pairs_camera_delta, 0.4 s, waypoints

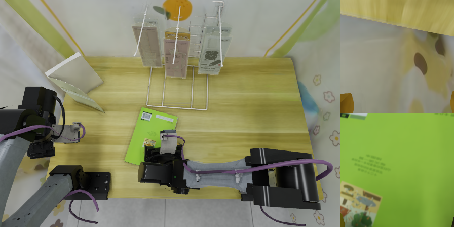R -34 122 720, -24 -37 90, 96 1 26, 80. L -400 79 610, -46 24 86, 14 97 -20, 69. Camera 749, -2 -34 -94

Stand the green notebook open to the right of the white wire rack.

R: position x=-25 y=-28 z=-43 rotation rx=+1.0 ry=+0.5 rz=+1.0 grip=-1 | L: position x=+0 y=+1 z=+1 rotation rx=-0.1 ry=+0.0 rz=+0.0 grip=+1
